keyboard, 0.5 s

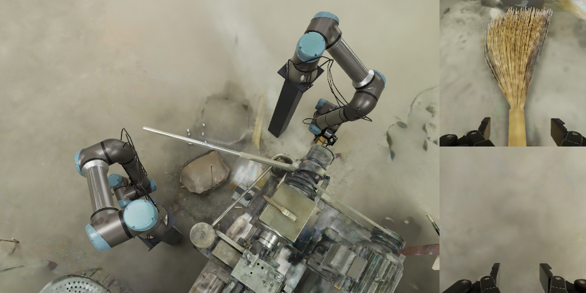R -503 2242 456, 22 97 6, 6 -7 100, 52. L 657 2276 762, -27 89 -38, -81 0 58, 78. Camera 2389, 0 95 31, 100 0 0

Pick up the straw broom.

L> f2 s2
